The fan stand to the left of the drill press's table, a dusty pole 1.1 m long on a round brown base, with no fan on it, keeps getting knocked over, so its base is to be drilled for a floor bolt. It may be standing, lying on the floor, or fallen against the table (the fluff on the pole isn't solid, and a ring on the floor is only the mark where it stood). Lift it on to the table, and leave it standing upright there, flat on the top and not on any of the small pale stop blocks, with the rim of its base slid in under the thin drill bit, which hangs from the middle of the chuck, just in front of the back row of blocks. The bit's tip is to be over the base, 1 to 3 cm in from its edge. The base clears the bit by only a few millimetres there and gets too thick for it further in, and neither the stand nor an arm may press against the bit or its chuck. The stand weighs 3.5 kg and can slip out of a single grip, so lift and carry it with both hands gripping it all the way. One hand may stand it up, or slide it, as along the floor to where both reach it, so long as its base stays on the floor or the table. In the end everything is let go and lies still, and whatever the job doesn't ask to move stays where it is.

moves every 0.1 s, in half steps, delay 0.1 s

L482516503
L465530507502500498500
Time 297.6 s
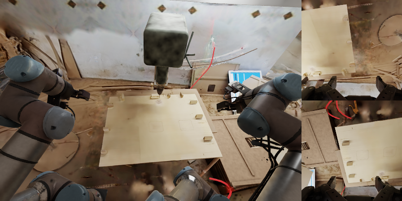C547 R595626353500589545400497505088 L414624365502588548400501503087

L435554511506498497500
L411574515507498497500
L383596519509498496500
L362612523511498496500
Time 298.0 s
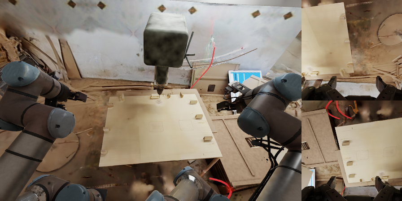C547 R595626353500589545400497505088 L407629366503587549400502503087

L346626524513498495500
L335634522515496495500
L329640519515496495500
L326642516517496495500
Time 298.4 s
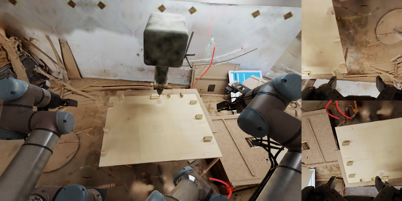C547 R595626353500589545400497505088 L389643369504584553400504502087

L325644512518496497500
L325644510518498497500
L326646505520498498500
L325646502520498498500
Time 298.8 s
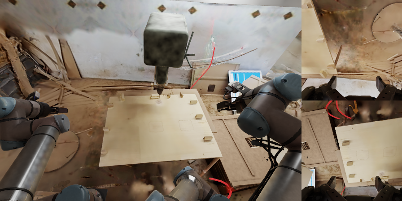C547 R595626353500589545400497505088 L369660372505580559400505500087

L326648497520498498500
L328650495522498498500
L331652490522498500500
L333654488522498500500
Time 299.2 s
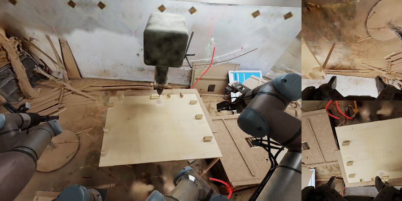C547 R595626353500589545400497505088 L348678372505575566400506500087

L332652486525498501500
L334654484525498501500
L336656483525498501500
L335656481527498501500
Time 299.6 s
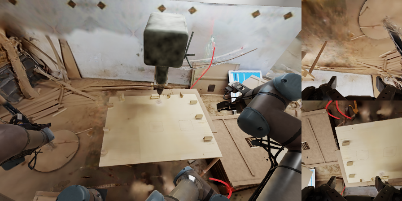C547 R595626353500589545400497505088 L327696371504568573400506500087

L337658481527500503500
L339660478529500502500
L341662478531500502500
L343664480533500504500
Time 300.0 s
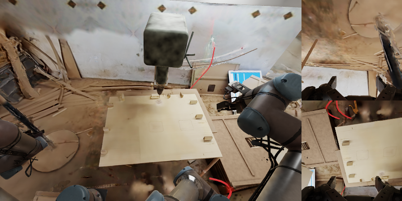C547 R595626353500589545400497505088 L308715370504560580400506500087

L348664483535500503500
L353662486538502505500
L366652492538502507500
L380640499540502506500
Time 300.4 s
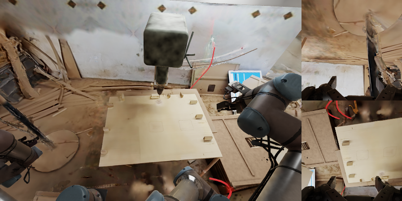C547 R595626353500589545400497505088 L289734368503547588400504501087

L404618509538502507500
L426598517538502505500
L452568514527502505500
L473544509519502502500
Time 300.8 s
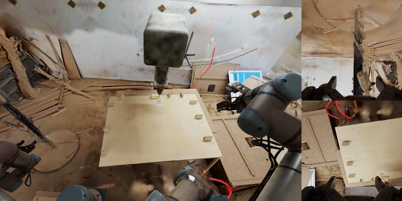C547 R595626353500589545400497505088 L276748369502533595400501502087

L487526505511502502500
L494514501
L498508500
L500504498
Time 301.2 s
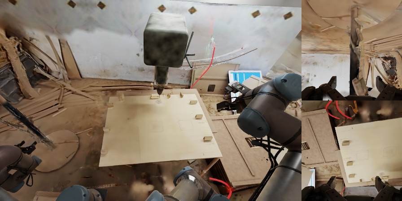C547 R595626353500589545400497505088 L273752370503527596400500503087

hold
hold
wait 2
L501510518500500500482
L503516538500500498482
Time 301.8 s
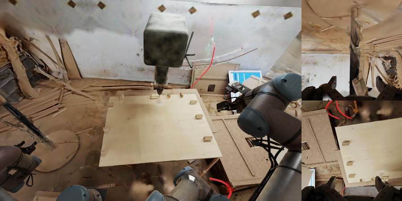C547 R595626353500589545400497505088 L273753370503527596400500503087

L505524568500498498482
L506530595
L506532605500498500491
L505532609
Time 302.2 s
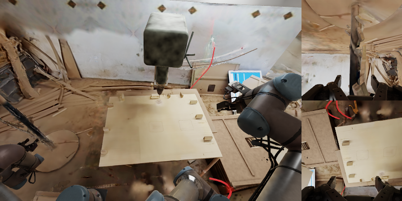C547 R595626353500589545400497505088 L273755377503527596400500503069

L505528597
L504524583
L503516558500500500460
L503510536500500500460
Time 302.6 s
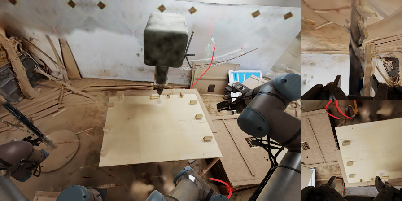C547 R595626353500589545400497505088 L274759388502526596400500502069

L502506520500500500460
L502502510
L501502504500500500460
L500500502500500500460
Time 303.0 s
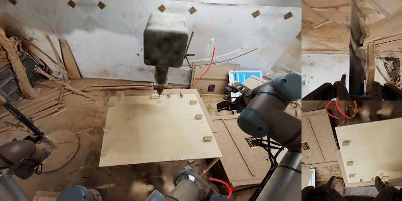C547 R595626353500589545400497505088 L274759391502526596400500502040

L502500502500500500466
L506498501500500500466
L508496498500500500466
L512496498
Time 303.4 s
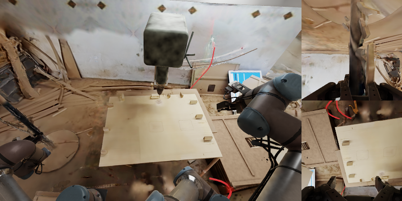C547 R595626353500589545400497505088 L274759391502526596400500502034

L516496497
L518496497
L522496496
L526496495
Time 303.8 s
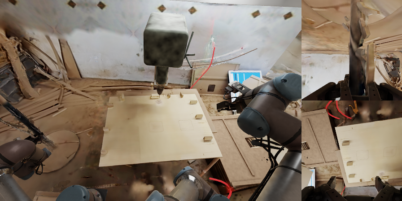C547 R595626353500589545400497505088 L276759391502526596400500502034

L527496495
L529496494
L531496494
L500500500
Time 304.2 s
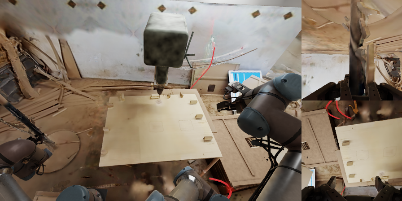C547 R595626353500589545400497505088 L278759390502526596400500502034

hold
L487494507
L487494505
L488492502
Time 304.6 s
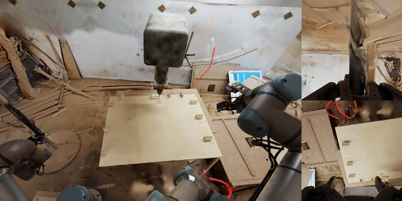C547 R595626353500589545400497505088 L278759390502526596400500502034

L492494500
L494494499
L498492500
L500490500
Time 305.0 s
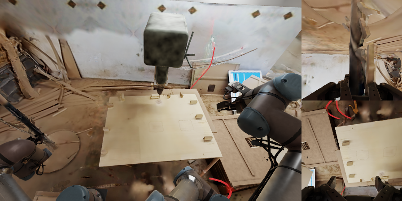C547 R595626353500589545400497505088 L277760390502527596400501502034

L504488499
L508488500
L514486499
L516486501
L520486500
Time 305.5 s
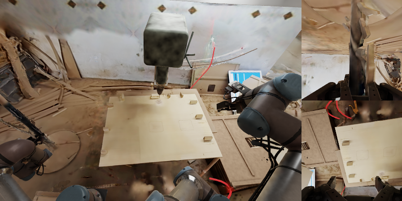C547 R595626353500589545400497505088 L278759389502527596400501502034

L522486498
L524486497
L526486495
L526486495
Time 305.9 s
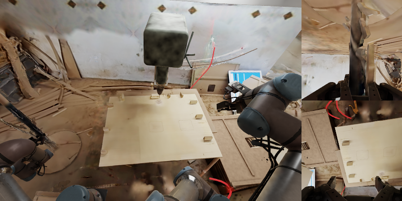C547 R595626353500589545400497505088 L281759388502527596400501502034

L526486495
R492500502 L526488495
R486500503500498500500 L526488497
R471500506502494502500 L526488497
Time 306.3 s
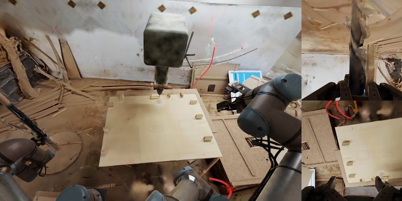C547 R595626353500589545400497505088 L284759387502527596400501502034

R456500506502492502500 L528488497
R435502511504488501500 L527488495
R417502514504486501500 L527488495
R395502516507484503500 L527488495
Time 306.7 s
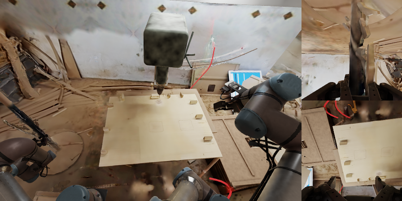C547 R590626354498589546400497502088 L287759386502527596400501502034

R379502517507480503500 L526488495
R365502518507478505500 L526488495
R355502520507476505500 L526488497
R349500519507476505500 L528488497
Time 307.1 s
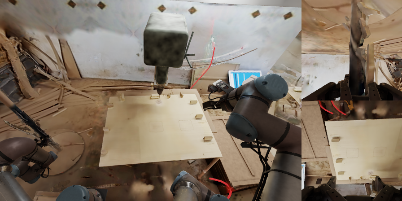C547 R576626356493587548400496495088 L291759385502527596400501502034

R347502520509476506500 L528488497
R345502518509476506500 L527488495
R345502518509476506500 L527488495
R344502516509476506500 L527488495
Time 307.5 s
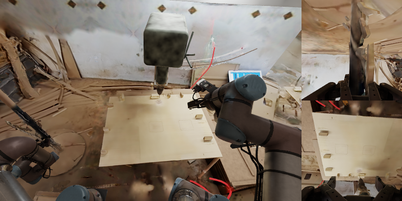C547 R558626359487585550401494484088 L294759384502527596400501502034

R344502516509476506500 L526488495
R344502514507476507500 L526488495
R343502512508476509500 L526490497
R341502511508476509500 L528490497
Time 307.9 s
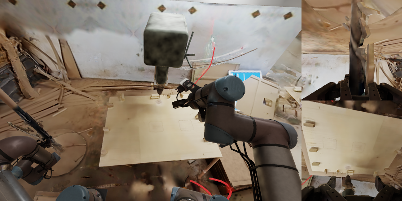C547 R539626361479583552404492474088 L297759383502527596400501502034

R341504511510478508500 L528490497
R341504509510478508500 L527490495
R341504509510478508500 L527490495
R340504507510478508500 L527490495
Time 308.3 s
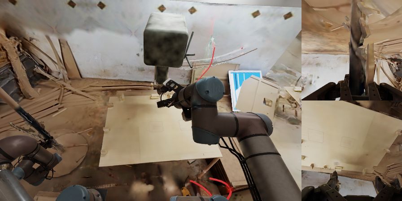C547 R520626363471580553407490465088 L300759382502527596400501502034

R338504505510478508500 L527490495
R338502505510478510500 L527490495
R338502503510478510500 L528490497
R337502501510478510500 L526490497
